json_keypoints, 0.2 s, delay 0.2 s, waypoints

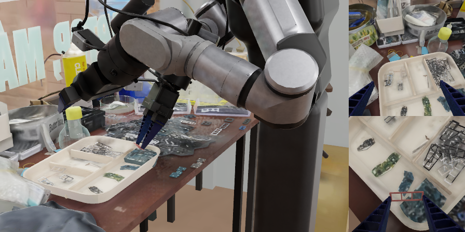R 272 158 64, 33 45 -83, 65 -74 -14, 51. L 338 304 198, 77 -24 -58, -28 -96 4, 103. Camera -256 1139 502, 39 -87 -32, -91 -41 0
{"right": {"points": [231.7, 103.3, 163.1, 248.4, 184.0, 69.0, 294.6, 131.6, 58.8]}, "left": {"points": [244.9, 333.6, 268.3, 320.8, 245.1, 200.5, 354.9, 363.6, 196.1]}}

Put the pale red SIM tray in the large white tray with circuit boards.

{"right": {"points": [238.1, 117.8, 141.4, 258.2, 198.8, 49.5, 301.5, 152.7, 40.5]}}
